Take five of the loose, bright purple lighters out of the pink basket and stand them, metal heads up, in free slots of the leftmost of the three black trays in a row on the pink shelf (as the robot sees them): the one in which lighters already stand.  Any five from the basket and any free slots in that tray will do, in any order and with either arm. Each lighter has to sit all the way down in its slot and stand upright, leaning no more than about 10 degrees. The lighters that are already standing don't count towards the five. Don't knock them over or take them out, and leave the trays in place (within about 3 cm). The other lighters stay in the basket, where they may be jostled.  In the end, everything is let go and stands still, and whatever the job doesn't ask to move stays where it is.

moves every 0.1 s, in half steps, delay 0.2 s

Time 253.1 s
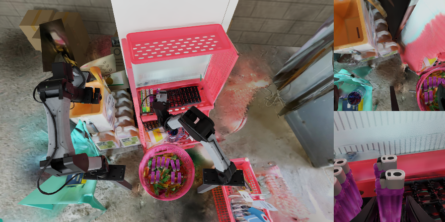C561 R490735407489524596599510509034 L414673363504588547600498494098

R502490478
R507478456
R514468411
R514450380501496506500
R517454358504498509500
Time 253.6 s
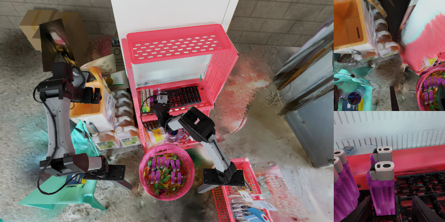C561 R492736403489526596599507509040 L414673363504588547600498494098

R521470349502500511500
R525502348494492480500
R527520350489480455500
R516534373488468438500
R502546388490458431500
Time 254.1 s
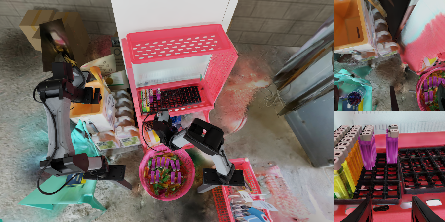C561 R494733373485528595599501516040 L414673363504588547600498494098

R485572413489452424500
R474592427488448420500
R470600439486442420500
R469608441484438417500
R465598444485432421500
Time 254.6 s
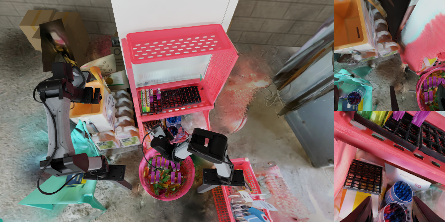C561 R493744353478544587582459541040 L414673363504588547600498494098

R462594445485430423500
R467596444485426423500
R467596444485424425500
R467594442484422429500
R467594440484420429500
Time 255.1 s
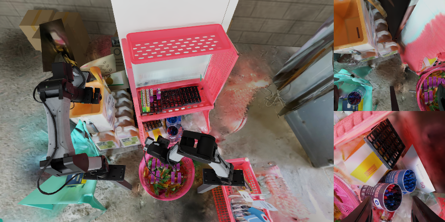C561 R489763344476563574531433568040 L414673363504588547600498494098

R468594438483418431500
R470596439483418433500
R470596437483416435500
R472598435482416437500
R475600434480414439500
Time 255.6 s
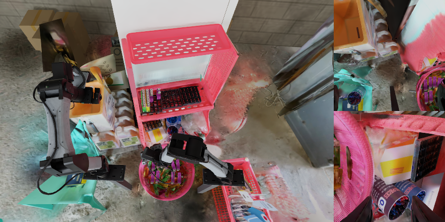C561 R483780335479579557466439572040 L414673363504588547600498494098

R475602434479412441500
R478610436477412442500
R482618437475412442500
R489630443474412446500
R496636448472414447500
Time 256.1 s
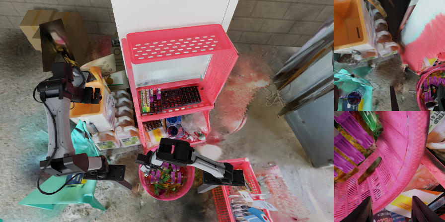C561 R478799326489590542416469545040 L414673363504588547600498494098

R510622469475436460500
R516604491479458473500
R512576490484476487500
R504558482487484493500
R499526484488490498500
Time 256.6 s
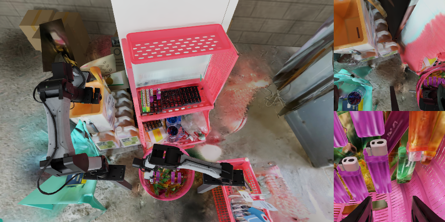C561 R476821322500595531400497509040 L414673363504588547600498494098

R495502485490494500500
R492496488489496502500
R494496489489498502500
R494496489489498502500
R495496487489496502500
R495496487489496502500
R495496487490496500500
R495496487490496500500
R494496489489498502500
R492496488489498502500
R494496489489498502500
R492496488489498502500
R495496487489498502500
R493496486489498502500
R495496487489498502495
R494496489489498502495
R494496489489498502494
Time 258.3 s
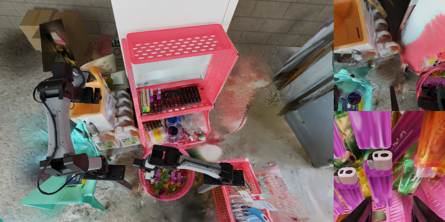C561 R476825322500595530400499505039 L414673363504588547600498494098

R494496489489498502500
R494496489489498502500
R494496489491498502500
R494496489492498500500
R496496491494498501500
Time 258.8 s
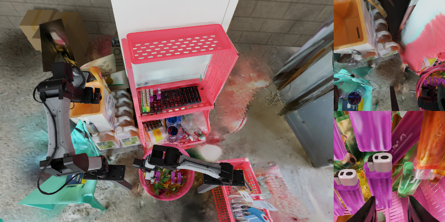C561 R476825321500596529400499504032 L414673363504588547600498494098

R517516487493500496500
R540536484492500490500
R544540483490500488500
R548544483490500488500
R542538482492500488500
R536530485492500490500
R521526486495500495500
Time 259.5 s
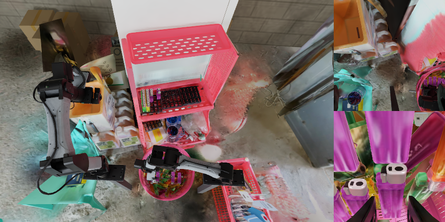C561 R479828320503596528400501504032 L414673363504588547600498494098

R509522487496500499500
R512524480493498496500
R515524477489498494500
R507510485492500498500
R497496495496500501500
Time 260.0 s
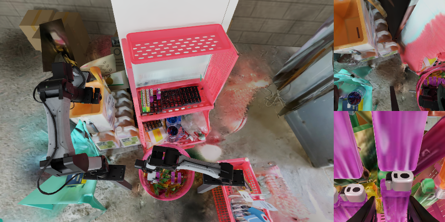C561 R479829320503596528400502504032 L414673363504588547600498494098

R501498496
R503498495
R503498495
R503498495
R503498495
R503498495
R501498494
R499498494
R501498496
R501498496
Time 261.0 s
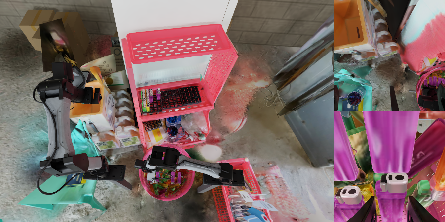C561 R479829320502596527400501504032 L414673363504588547600498494098

R501498496
R501498496
R501498496
R501498496
R501498496
R501498496
R501498496498500502495
R500498498498500502495
R500498500500500500490
R500498500500500500490
R500498502502500500490
R500498502502500500490
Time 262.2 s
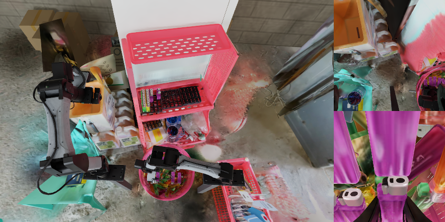C561 R479829319502597525400501504023 L414673363504588547600498494098

R500498502502500500495
R499498504502500500495
R499498504502502500495
R499498504502500500505
hold
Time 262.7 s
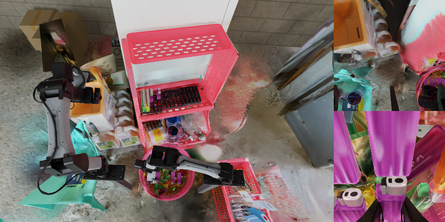C561 R479829319502597525400501504021 L414673363504588547600498494098

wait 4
R489462504502500502500
R480424506501500504500
R472380509502518519500
R467356512506534532500
R487356524508562542500
R504366540509580547500
R521384549506592548500
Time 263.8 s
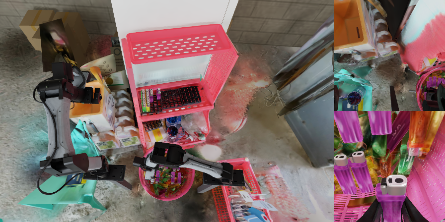C561 R477810319495596526401492511021 L414673363504588547600498494098

R525392558506596548500
R524400560508598553500
R522402560507598555500
R523404558505598556500
R523406558504596558500
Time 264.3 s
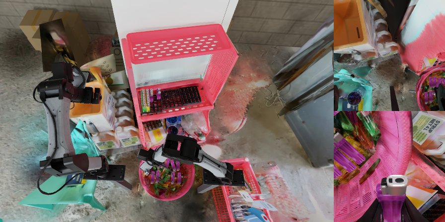C561 R479786326480591535426463555021 L414673363504588547600498494098

R522406560504596562500
R523408558503594564500
R536416554502594562500
R547424550502592562500
R544422552501592566500
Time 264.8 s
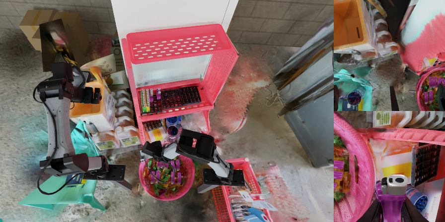C561 R482767335471582550481444581021 L414673363504588547600498494098

R537414557502590568500
R531406559503588574500
R528402561505586577500
R531402559504584578500
R532402562504584580500
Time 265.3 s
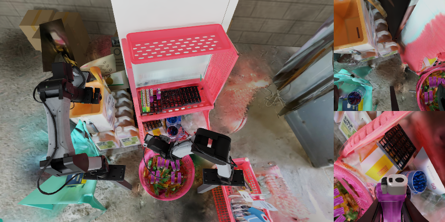C561 R488750343469570564544450575021 L414673363504588547600498494098

R523386576507580587500
R512372590509578594500
R510400610508576589500
R509428626507572583500
R504454648506560573500
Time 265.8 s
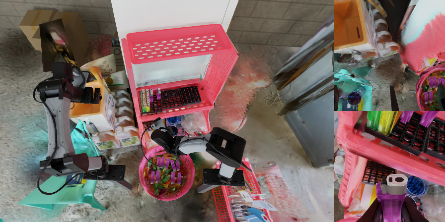C561 R491731355471553580589484543021 L414673363504588547600498494098

R498482661502548558500
R493502662499530535500
R484510656496514518500
R482520627498504510500
R482530598501500506500
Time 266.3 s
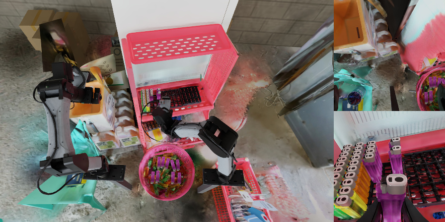C561 R492722385481540590597520511021 L414673363504588547600498494098

R485540562
R487542544
R492530521
R493518507500502498500
R495510505
